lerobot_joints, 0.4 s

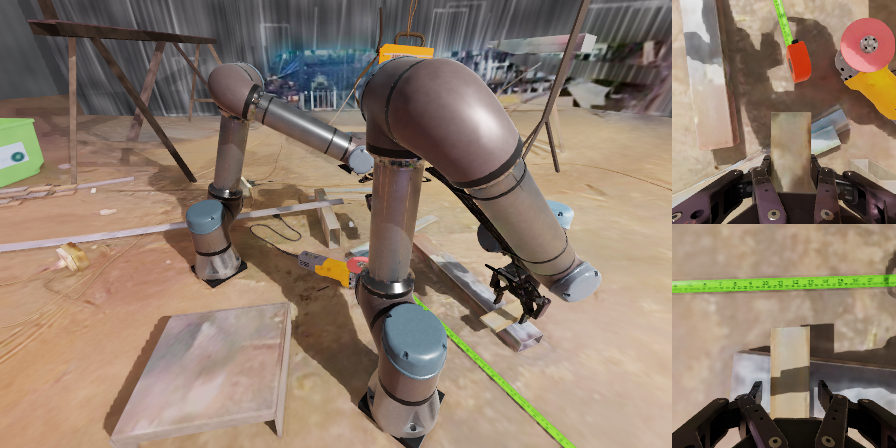R joints 52 -91 136 -135 -90 -13, 375 -479 58, 0 0 -100, 41 91 0, 71. L joints 39 -72 98 -116 -90 -102, 468 -11 145, 0 0 -100, -79 62 0, 50. Camera -363 -475 670, 66 55 -51, 64 -77 0
{"right_j1.pos": 52.5, "right_j2.pos": -90.6, "right_j3.pos": 136.0, "right_j4.pos": -134.8, "right_j5.pos": -89.8, "right_j6.pos": -12.7, "right_grip.pos": 81, "left_j1.pos": 38.5, "left_j2.pos": -72.1, "left_j3.pos": 98.1, "left_j4.pos": -115.8, "left_j5.pos": -90.3, "left_j6.pos": -102.4, "left_grip.pos": 57}

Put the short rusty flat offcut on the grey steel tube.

{"right_j1.pos": 49.0, "right_j2.pos": -100.0, "right_j3.pos": 127.6, "right_j4.pos": -116.9, "right_j5.pos": -89.8, "right_j6.pos": -16.2, "right_grip.pos": 92, "left_j1.pos": 32.2, "left_j2.pos": -53.9, "left_j3.pos": 71.1, "left_j4.pos": -107.2, "left_j5.pos": -90.5, "left_j6.pos": -108.8, "left_grip.pos": 11}
